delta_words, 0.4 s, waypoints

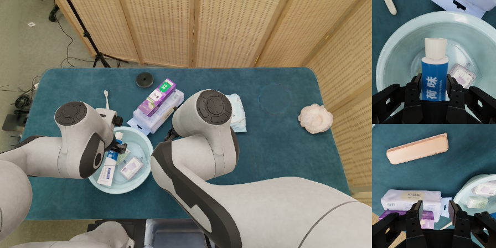R -33 636 236, -26 94 22, -61 2 -79, 42. L -268 741 191, -3 100 0, 98 2 -20, 37. Camera 854, 0 93 37, 100 0 0

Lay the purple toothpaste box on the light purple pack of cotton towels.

R right 2 up 9 near 21 tipaway 2 cw 7 tipleft 4 close 1 L right 8 down 33 away 7 ccw 1 tipright 1 close 37
